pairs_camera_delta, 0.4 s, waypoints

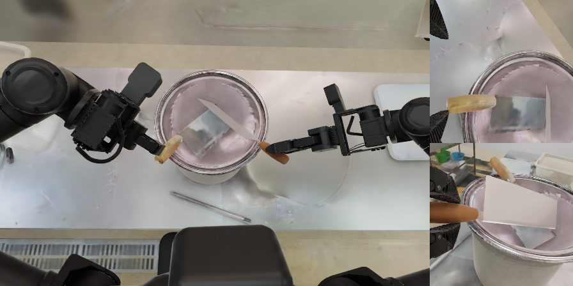R 157 22 744, -79 21 57, 59 4 81, 29. L -187 -24 678, -1 4 100, 82 57 -2, 95. Camera 1055, 3 -33 -94

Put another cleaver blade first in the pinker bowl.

R: position x=-7 y=+3 z=-2 rotation rx=+11.0 ry=+10.4 rz=-10.4 grip=-29 | L: position x=+0 y=+0 z=+0
